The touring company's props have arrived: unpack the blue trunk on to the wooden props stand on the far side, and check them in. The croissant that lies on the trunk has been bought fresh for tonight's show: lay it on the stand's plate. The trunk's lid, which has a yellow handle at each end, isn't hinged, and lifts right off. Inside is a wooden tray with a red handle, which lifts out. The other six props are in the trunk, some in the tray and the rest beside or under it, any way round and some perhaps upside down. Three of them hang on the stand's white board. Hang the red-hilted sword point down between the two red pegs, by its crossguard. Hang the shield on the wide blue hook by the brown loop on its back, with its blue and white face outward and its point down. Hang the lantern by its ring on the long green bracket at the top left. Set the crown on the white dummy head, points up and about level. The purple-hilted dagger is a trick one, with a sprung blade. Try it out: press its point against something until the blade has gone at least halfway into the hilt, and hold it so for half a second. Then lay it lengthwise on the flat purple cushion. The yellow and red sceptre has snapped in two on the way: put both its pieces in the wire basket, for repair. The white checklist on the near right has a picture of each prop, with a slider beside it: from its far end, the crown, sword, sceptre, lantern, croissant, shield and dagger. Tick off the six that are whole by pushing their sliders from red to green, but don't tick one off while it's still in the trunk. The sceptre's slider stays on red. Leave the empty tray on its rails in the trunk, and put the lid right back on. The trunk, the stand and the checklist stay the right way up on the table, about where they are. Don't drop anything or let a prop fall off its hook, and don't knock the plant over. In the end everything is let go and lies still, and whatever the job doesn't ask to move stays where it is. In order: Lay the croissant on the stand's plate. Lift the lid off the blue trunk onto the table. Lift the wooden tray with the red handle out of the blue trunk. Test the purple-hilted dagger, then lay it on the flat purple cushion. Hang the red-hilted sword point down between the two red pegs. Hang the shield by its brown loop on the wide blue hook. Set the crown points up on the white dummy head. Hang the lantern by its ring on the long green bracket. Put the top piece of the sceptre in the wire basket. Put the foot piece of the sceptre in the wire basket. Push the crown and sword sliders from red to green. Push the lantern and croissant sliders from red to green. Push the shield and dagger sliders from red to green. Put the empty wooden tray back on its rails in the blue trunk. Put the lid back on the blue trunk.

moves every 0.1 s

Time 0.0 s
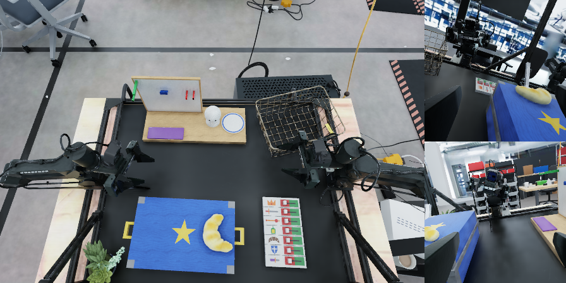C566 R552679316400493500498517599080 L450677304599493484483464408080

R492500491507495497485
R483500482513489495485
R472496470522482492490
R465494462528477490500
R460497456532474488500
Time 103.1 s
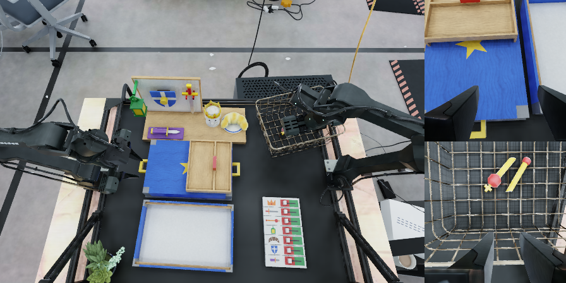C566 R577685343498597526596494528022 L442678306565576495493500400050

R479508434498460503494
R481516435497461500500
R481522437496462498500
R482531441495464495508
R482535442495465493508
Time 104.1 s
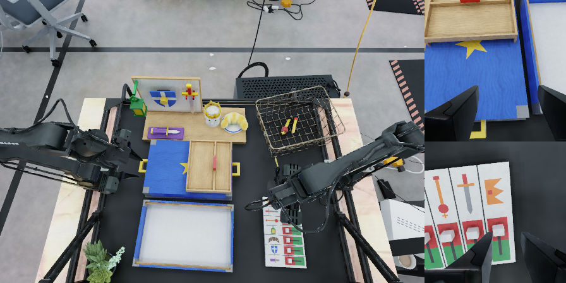C566 R561712288497600501512499599024 L442678306565576495493500400050

R493514478498487497500
R496507489499493499500
R499502496
hold
hold
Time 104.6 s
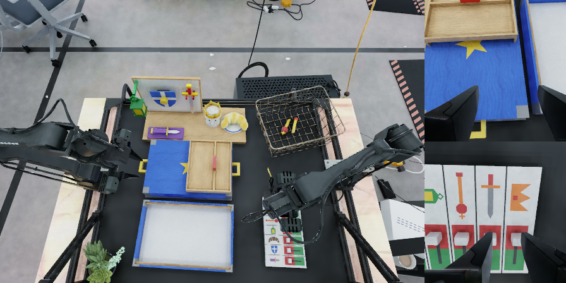C566 R560715284499600500502500600024 L442678306565576495493500400050

hold
R500511500
R499523501500501500500
R501524501
R503519500
R511510499
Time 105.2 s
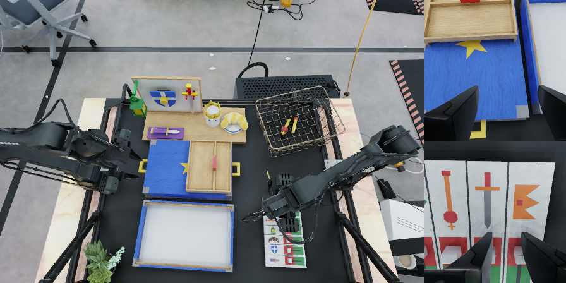C566 R561723285499600500503500600024 L442678306565576495493500400050

R519504499
R522501499
R522501499
R518501499
R514500499
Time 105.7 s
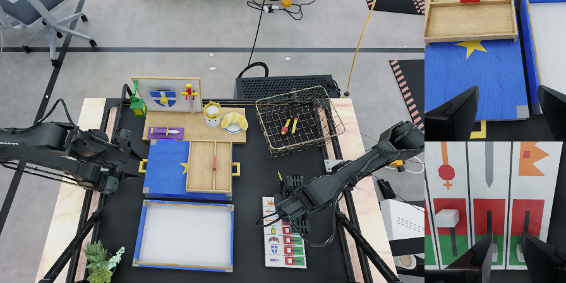C566 R571724284499600500503500600024 L442678306565576495493500400050

R504492498
R496484497
R487486484
R485494472
R481498461499500499500
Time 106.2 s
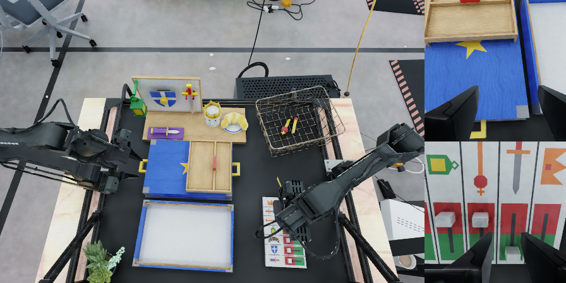C566 R567720276499600500503500600024 L442678306565576495493500400050

R478499456
R480499460
R484500466
R492507481
R498513491
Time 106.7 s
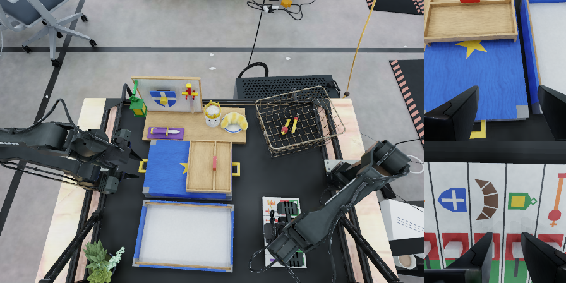C566 R560721261500600500503500600025 L442678306565576495493500400050

R508511497
R516506498
R522502498
R524501498
R520501499
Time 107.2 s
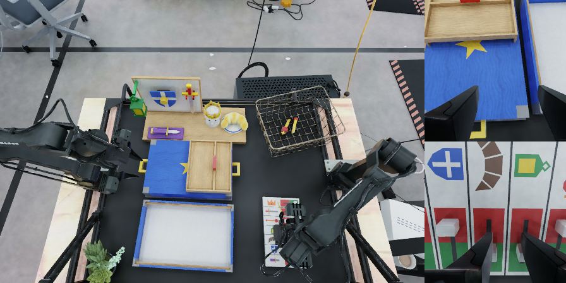C566 R568724260500600500503500600025 L442678306565576495493500400050

R516500499
R505492499
R496484499
R487486488
R483493479
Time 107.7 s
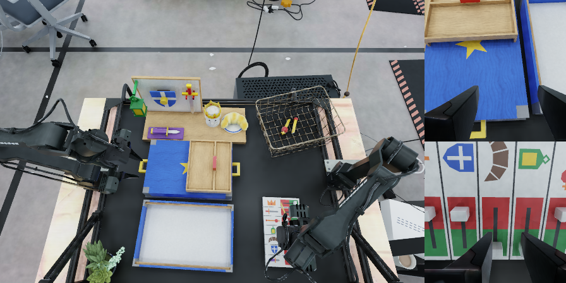C566 R567720257500600500503500600025 L442678306565576495493500400050

R479498471
R477499467
R481501473
R487503481
R495508491
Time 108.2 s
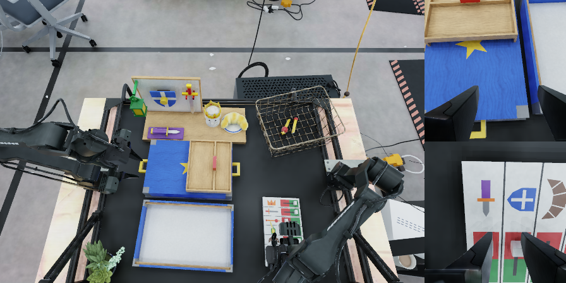C566 R559721245500600500503500600025 L442678306565576495493500400050

R500512496
R511509498
R519504499
R522501499499500500500
R522501499
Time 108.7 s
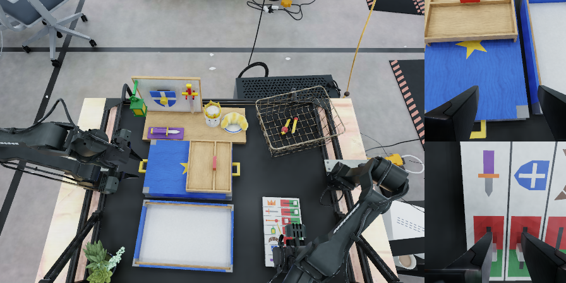C566 R566724244499600500503500600025 L442678306565576495493500400050

R518500499
R514500500
R505490500
R497480500
R496471501
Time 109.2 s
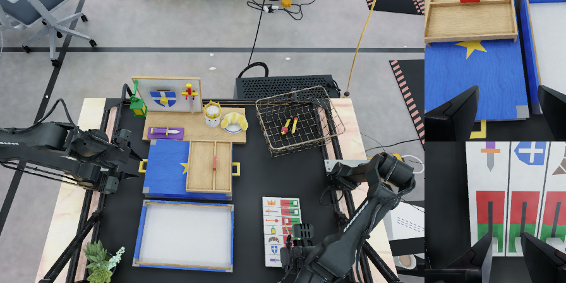C566 R569719244499600500503500600025 L442678306565576495493500400050

R499467501
R501472501
R500478500
R500489500
R500496500
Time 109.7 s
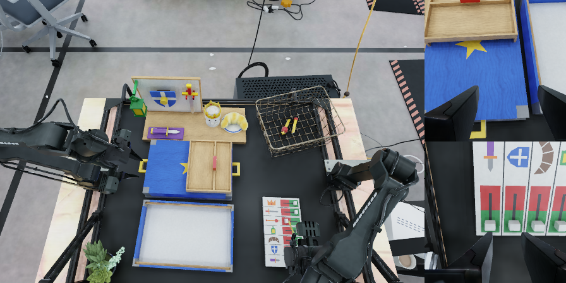C566 R569708244499600500503500600025 L442678306565576495493500400050

hold
hold
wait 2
R499496504500500502500 L514502503501500502507
R498494507500499504500 L527505506501500505507
R495487520499497511500 L544508511501499507505
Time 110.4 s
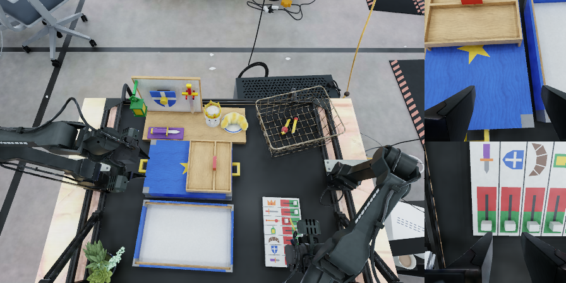C566 R569706246495600499502501600025 L449680308561579496493500400057

R493482532499496517500 L553509513500499509500
R490476545498495524500 L558510514500499510500
R489472551498494527500 L558512513501499511500
R489468555498493529500 L558509514501499510500
R489467555499493530500 L558510514501499510500
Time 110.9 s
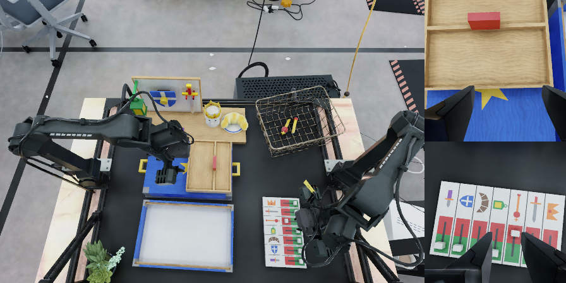C566 R563693269455589491489504599025 L478686315545590498495500400057

R490469554499493529500 L551509513501499509500
R490469553499493529500 L545508511501499508500
R492473545499494525500 L534505508500499506500
R493477538499495521500 L525504506500499504500
R495483527500496515500 L512502503
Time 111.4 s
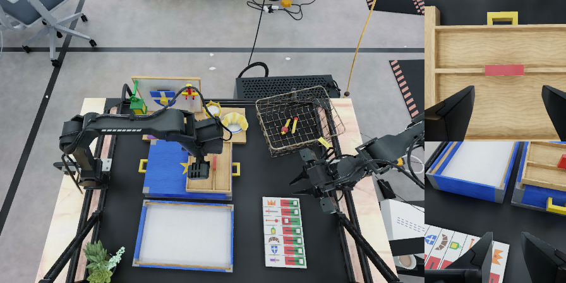C566 R558679292424562482477501597025 L496690320534594499497500400057

R496488520501497511500 L504501501
R499494509501498506500
R500498504
hold
hold
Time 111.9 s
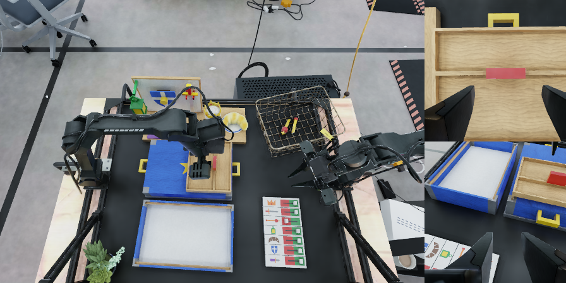C566 R558677296420556480475499597025 L497690320534594499497500400057

hold
hold
L505512500
L510524501
L511528500
L510524500
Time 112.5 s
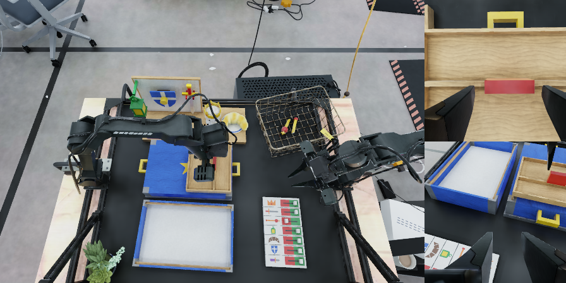C566 R558677296420556480475499597025 L500698320534594499497500400057

L507517499
L505513499
L502506500500500500460
L500502500500500500460
L500500500500500500460
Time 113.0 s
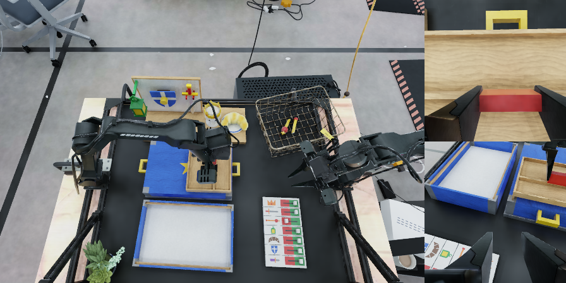C566 R558677296420556480475499597025 L501703320534594499497500400044

L500500499500500500460
L500500500500500500460
L500499500500500500460
L500494500
L500490500
L500483500
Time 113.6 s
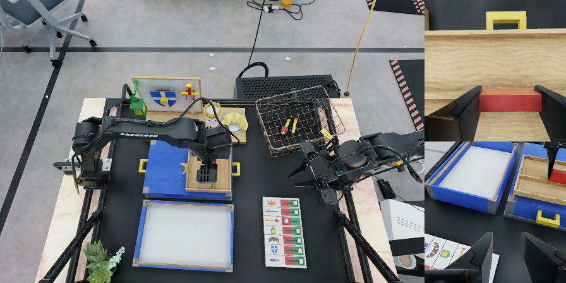C566 R558677296420556480475499597025 L501701320533594499497500400044

L500479500
L500486500
L500494500
hold
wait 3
L493500486
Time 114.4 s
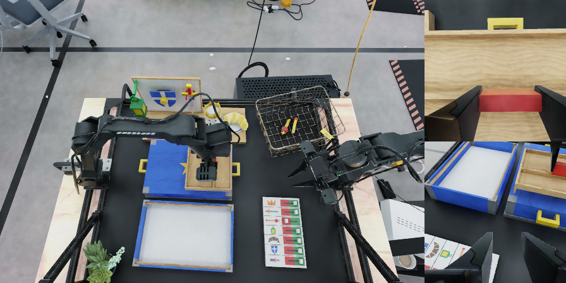C566 R558677296420556480475499597025 L501697319534594499497500400044

L485500473
L476501460
L472501456
L471501453
L471501452499501500490
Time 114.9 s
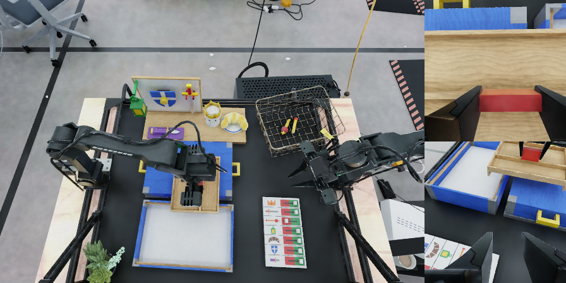C566 R558677296420556480475499597025 L489697299534594499496500400044

L471500454
L471500454
L472500454
L471500453
L471501455499501501490
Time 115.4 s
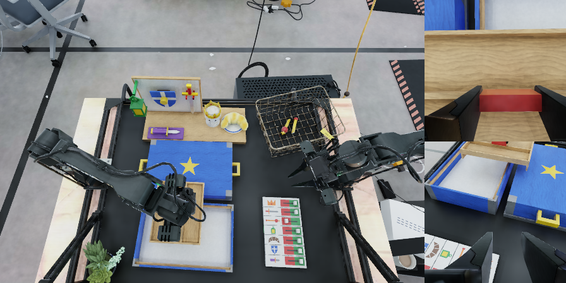C566 R558677296420556480475499597025 L475696275534594498495500400044

L473500457
L479502467
L485503475
L492509487
L496513495
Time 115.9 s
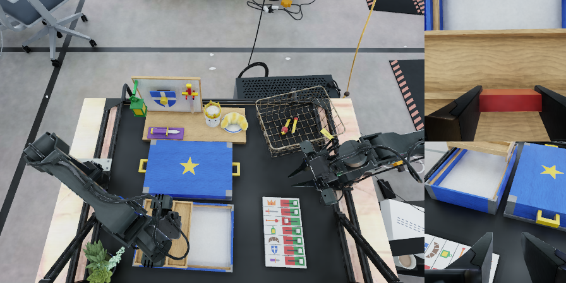C566 R558677296420556480475499597025 L467698262534594498495500400044

L499509500
L500504500
hold
hold
L500502501503500499490
L500505501505500499490
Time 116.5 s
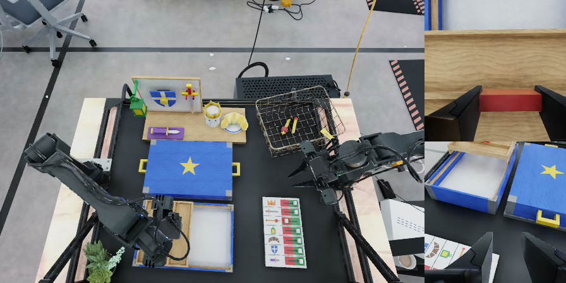C566 R558677296420556480475499597025 L467701262534594500495502400044

L500508501504500499490
L500509500
L500507500
L499505501
L499502499
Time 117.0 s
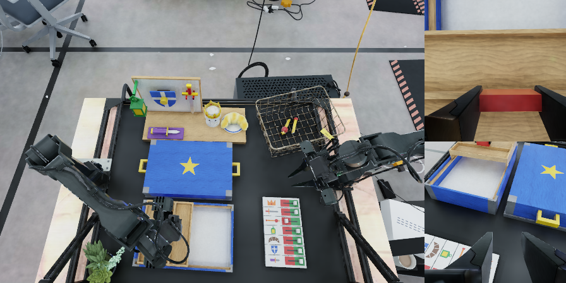C566 R558677296420556480475499597025 L467704262535594502494504400044

L499501497
L500502497
L500504500498500501490
L499505501497500501490
L500504502497500500490
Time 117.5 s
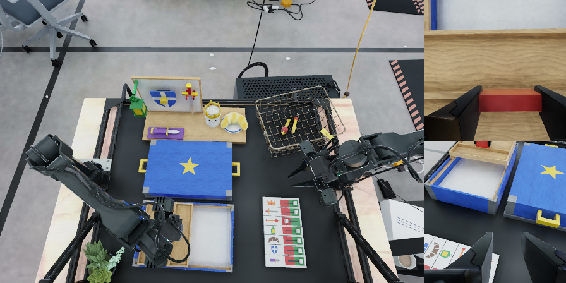C566 R558677296420556480475499597025 L467705261534594500495502400044

L500503501
L500503501498500500490
L499503501
hold
hold
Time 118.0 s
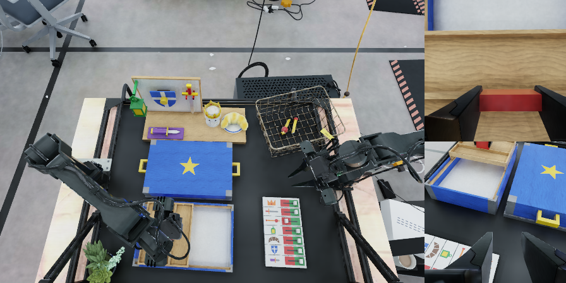C566 R558677296420556480475499597025 L467706261535594498495499400044

hold
R489509507500502495537 L499501501501500500515
R479516513500505491537 L500500500500500500515
R467526522501508485525 L499500500500500501513
R460533527502509482506
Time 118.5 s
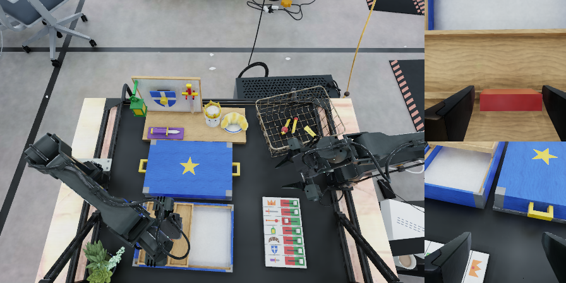C566 R548684302428568487484502599060 L467706262534594498495500400057

R456536532503511480500 L496490500
R456538531502510479500 L492480500
R460532528502509481500 L489474503
R466529525501509484500 L488474506
R475520517501506489500 L484486518500500499500
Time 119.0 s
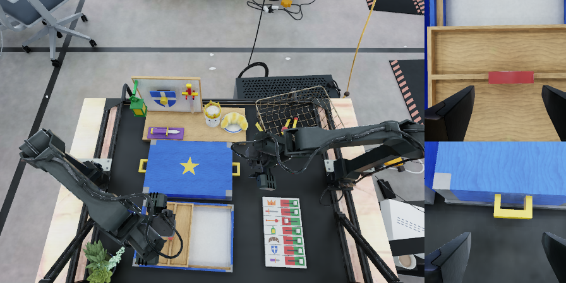C566 R530701315452588499500501600061 L462697264534594498495499400057

R482515513501505491500 L480497529
R491507507501502495500 L473507545501499498493
R497503503 L468510555501500498493
L465512561500499498500
L464512561500500498500
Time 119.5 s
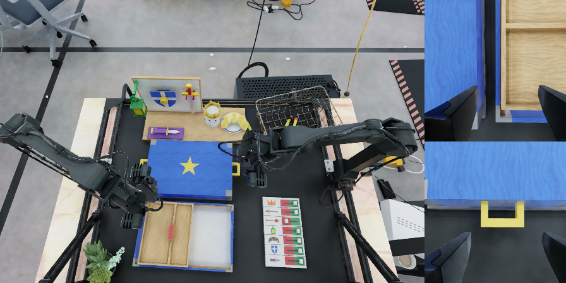C566 R526704318458591502503500600061 L447700289538593499496500400051

L464512561501500498511
L464511561501500498511
L466511557500499498507
L468511552
L476508540
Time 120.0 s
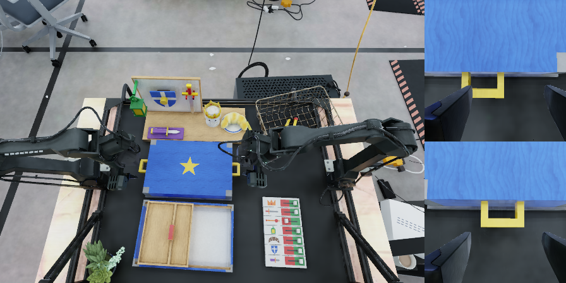C566 R526704318458591502503500600061 L431705317541591499497500400061

L483505528
L492502513
L497501504
hold
hold
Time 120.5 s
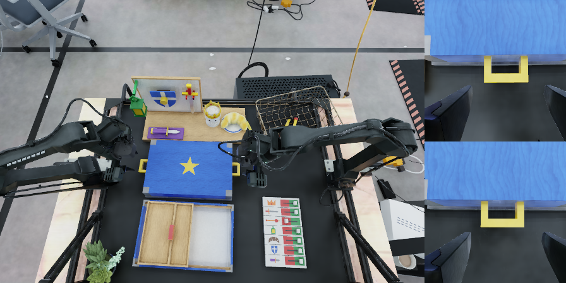C566 R526704318458591502503500600061 L427706322541591498497499400061

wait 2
R494512500 L506511500
R489524500 L512522500501500499500
R487528500 L513526499
R488524500 L512523499
R491517500 L508518500
